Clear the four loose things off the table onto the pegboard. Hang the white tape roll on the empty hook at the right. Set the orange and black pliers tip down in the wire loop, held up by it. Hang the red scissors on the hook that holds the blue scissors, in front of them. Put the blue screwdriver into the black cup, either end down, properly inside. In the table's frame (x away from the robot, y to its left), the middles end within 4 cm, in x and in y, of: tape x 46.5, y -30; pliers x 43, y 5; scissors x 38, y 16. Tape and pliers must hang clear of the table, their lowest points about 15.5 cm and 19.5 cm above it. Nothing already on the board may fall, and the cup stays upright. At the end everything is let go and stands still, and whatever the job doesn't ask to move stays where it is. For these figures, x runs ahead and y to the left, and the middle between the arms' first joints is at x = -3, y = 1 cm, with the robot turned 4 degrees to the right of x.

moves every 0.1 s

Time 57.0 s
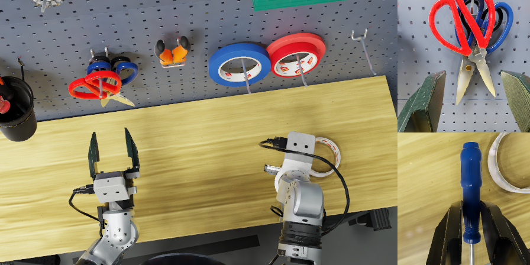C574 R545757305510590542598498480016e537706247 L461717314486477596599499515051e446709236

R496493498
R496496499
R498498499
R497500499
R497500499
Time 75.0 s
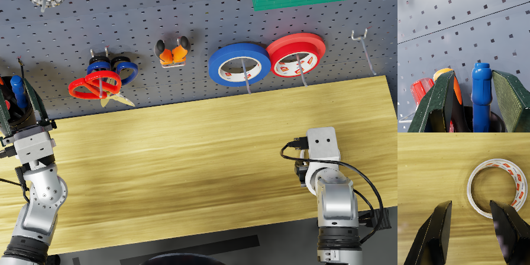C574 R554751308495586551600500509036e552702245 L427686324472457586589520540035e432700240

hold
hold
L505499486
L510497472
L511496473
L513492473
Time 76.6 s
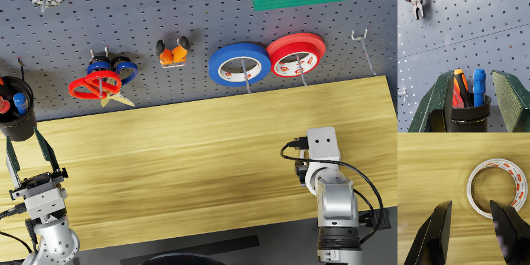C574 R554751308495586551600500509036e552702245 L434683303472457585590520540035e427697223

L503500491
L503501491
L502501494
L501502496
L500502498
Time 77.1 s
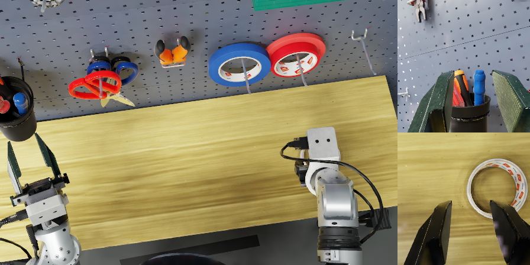C574 R554751308495586551600500509036e552702245 L435683301472456585590520540035e427697221

L500503498
L500503498
L500503498
L500502498
hold
hold
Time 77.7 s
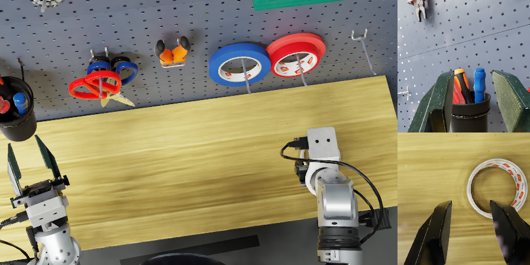C574 R554751308495586551600500509036e552702245 L435683301472457586589520540035e427697221

hold
hold
R499512506
R498524511501501500500
R498531512501501500500
R498531509501501500500
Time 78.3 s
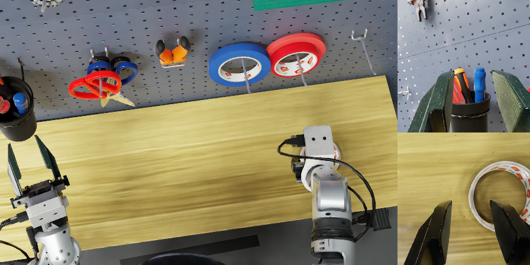C574 R553758311495585552600501507036e549701249 L435683300472457586589520540035e427697221

R500526505
R499523502
R500514500500499499464
R499507499500499499464
R498503499500498499478
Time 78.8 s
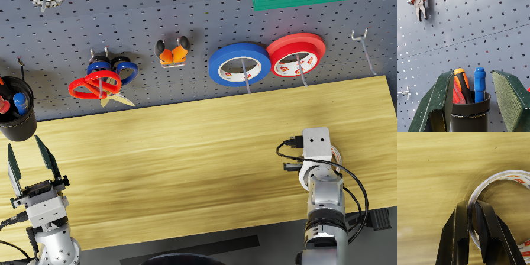C574 R554764313496584554600501506008e547699253 L435683300472457586589520540035e427697221

R496503498499498500494
R497503498499498500494
R497503498499499500494
R497486496504499500494
R498469494509499501494
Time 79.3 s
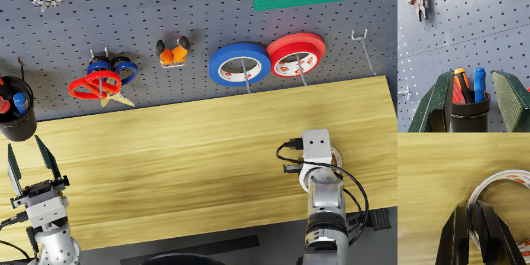C574 R554764310496584554600500507008e547701251 L435684300472457586589520540035e427697221

R496453495514499502494
R495441505518499502494
R496457507513500502494
R498476506507500501494
R500492503
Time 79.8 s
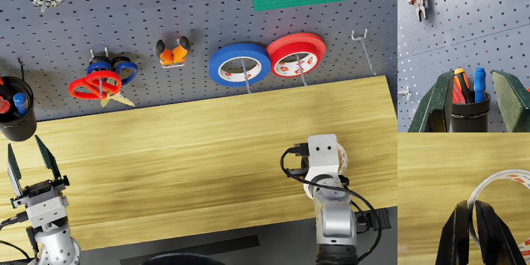C574 R553749310495575566600500508008e552705239 L435684300472457586589520540035e427697221

R501496502
R502497501
R502498501
R501498501
hold
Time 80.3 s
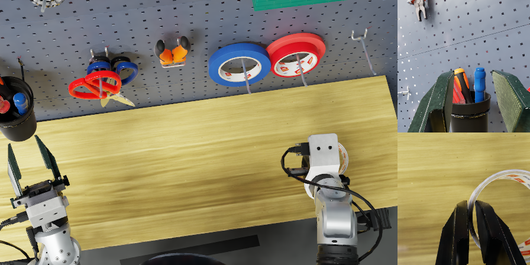C574 R553749310495575566600500508008e552705238 L435684300472457586589520540035e427697221

hold
hold
hold
R506486503507502500494
R511471506514504500494
R514458509519505500494
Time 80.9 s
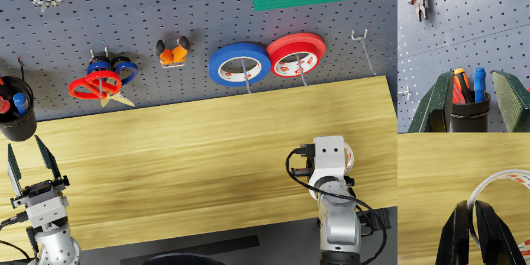C574 R555744311497569573600499505008e552706236 L435684300472457586589520540035e427697221

R514453512521506500494
R514453513521506500494
R514454514522506500494
R513455515521506500494
R513456516521506500494
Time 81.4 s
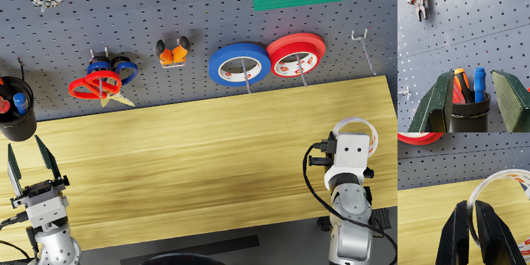C574 R562725316505544590600498495008e552706233 L435683300472457586589520540035e427697221

R513456519521506500494
R513455521521506500494
R514456522521506500494
R514458521520506500494
R510473513513504500494
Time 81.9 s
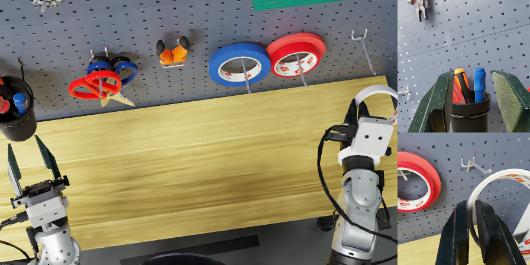C574 R567706325513516598599501487008e551706237 L435683300472457586589520540035e427697221

R505488506506502499494
hold
hold
hold
hold
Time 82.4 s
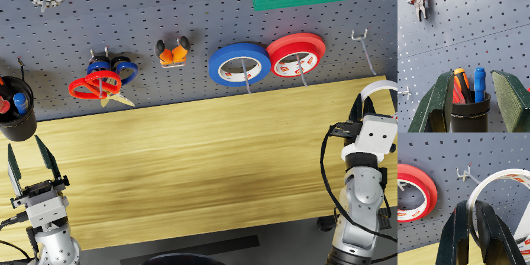C574 R569705326514513598599501485008e551706238 L435683300472457586589520540035e427697221

hold
hold
hold
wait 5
R497500514
R495500528
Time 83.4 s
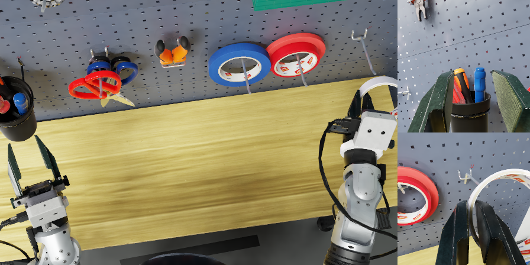C574 R568704327514512598599501486008e551705239 L435683300472457586589520540035e427697221

R493504537
R494509533
R496510522
R495511517
R494510515
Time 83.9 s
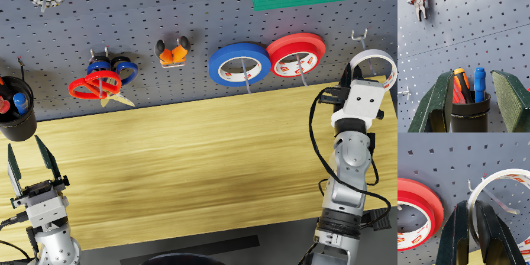C574 R565706341514512598599501486008e548700252 L435683300472457586589520540035e427697221

R493509515
R495508512
R496505508
R497504506
R497505505
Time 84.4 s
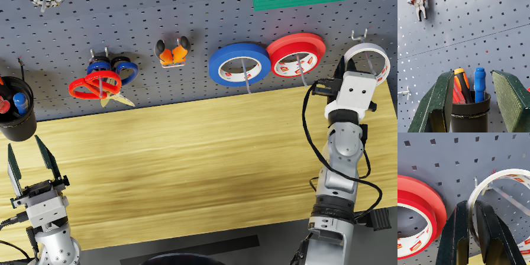C574 R564709345515513598599500485008e546697256 L435683300472457586589520540035e427697221

R497505505
R497506505
R497505505
R497504504
R498501502500499500518
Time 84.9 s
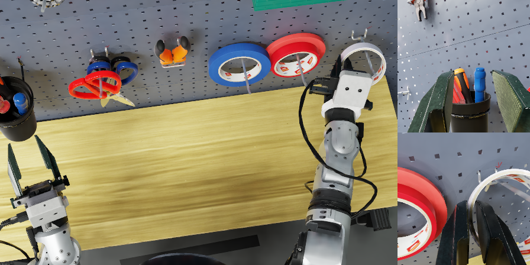C574 R564712347515513598599500485009e545695259 L435683300472457586589520540035e427697221

R498499501500499500518
R498499501500499500513
R499498501
hold
R499498501
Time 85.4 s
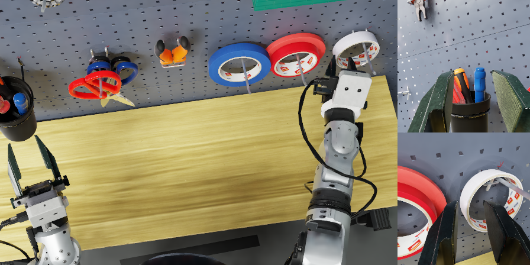C574 R563712347514513598599500486024e545695259 L435683300472457586589520540035e427697221

R499498501
R500498501
hold
hold
hold
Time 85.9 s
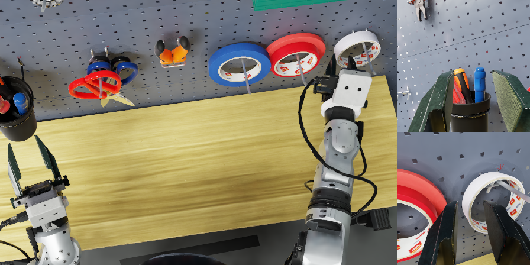C574 R563712347514513598599500486024e546695258 L435683300472457586589520540035e427697221

hold
R502499486
R504499475
R503492472
R499489484
R499492486
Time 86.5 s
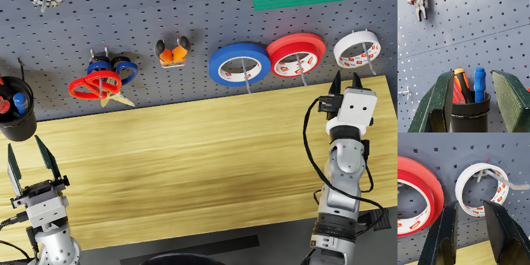C574 R565711338514513598599499486024e548702249 L435683300472457586589520540035e427697221

R501497486
R502499484
R502498487
R503499488
R504500490
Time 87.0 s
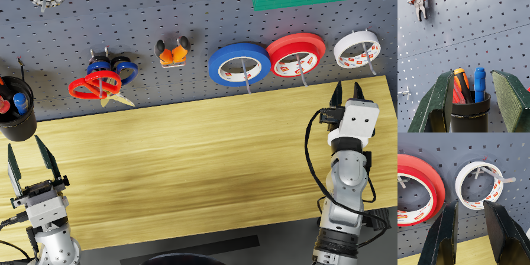C574 R564710333513513598599499487024e548704244 L435683300472457586589520540035e427697221

R504500490
R504500490
R504500490
R503501493
R503502495
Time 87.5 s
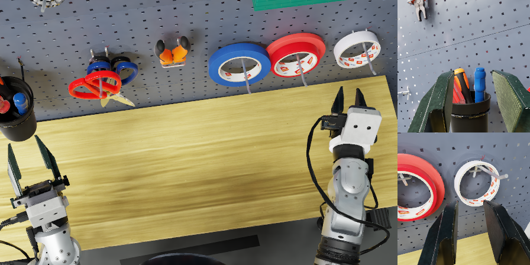C574 R565709331513512598599499487024e549706241 L435683300472457586589520540035e427697221

R503503497
R504503497
R504503497
R504503497
R503502498
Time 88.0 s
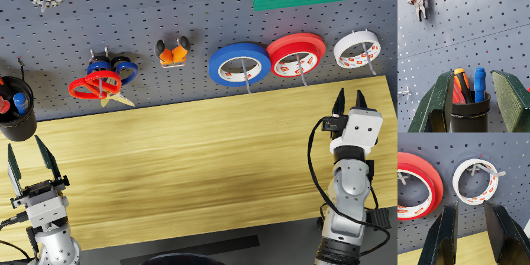C574 R565710330513513598599500486024e549706241 L435683300472457586589520540035e427697221

R501501499
hold
hold
hold
hold
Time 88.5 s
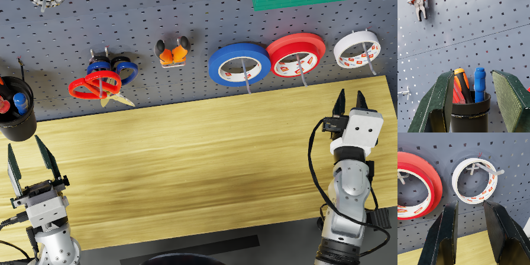C574 R565710330514513598599500486024e549706241 L435683300472457586589520540035e427697221

hold
hold
hold
hold
hold
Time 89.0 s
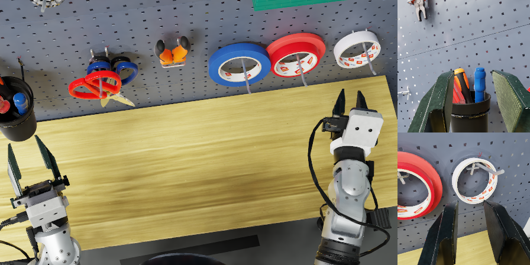C574 R565710330514513598599500486024e549706241 L435683300472457586589520540035e427697221

hold
hold
hold
hold
hold
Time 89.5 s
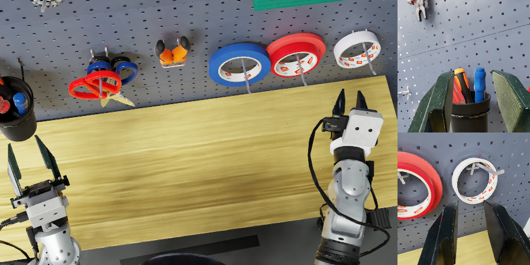C574 R565710330514513598599500486024e549706241 L435683300472457586589520540035e427697221

done
